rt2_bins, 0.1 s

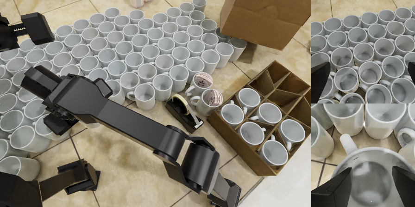R 215 251 173, 32 39 -86, 78 -62 1, 47. L 322 381 336, 66 32 -68, 44 -90 0, 86. Camera 32 0 642, 42 4 -91, 10 -99 1

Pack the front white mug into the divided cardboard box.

0 133 108 136 127 127 113 22 128 128 128 128 128 128 0
